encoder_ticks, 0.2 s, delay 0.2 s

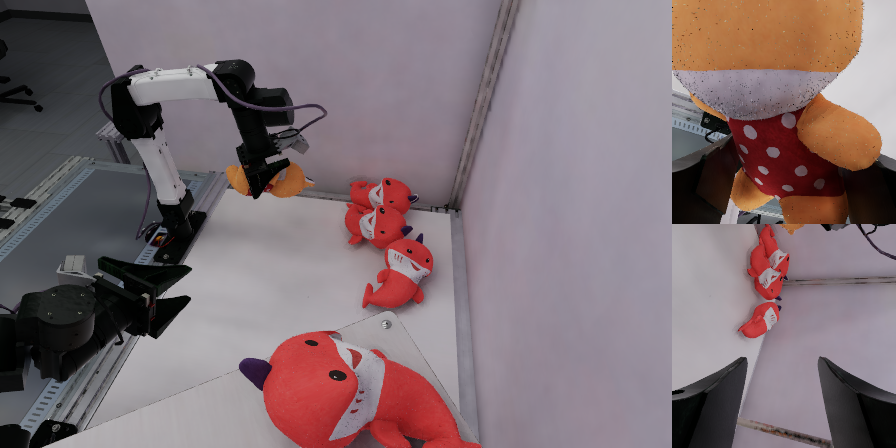R joints 28 60 54 -16 -50 -97, 247 -54 294, 17 95 -25, 24 20 95, 63. L joints 3 87 94 -89 -2 -25, 245 311 218, 15 4 -99, 48 -88 3, 79. Camera 561 -398 807, -12 71 -69, 99 17 0
2363,2733,2659,1867,1478,949,63,2086,3035,3120,1037,2025,1759,79

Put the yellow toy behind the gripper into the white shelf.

2354,2737,2677,1861,1461,947,64,1993,3010,3184,1086,2163,2119,39
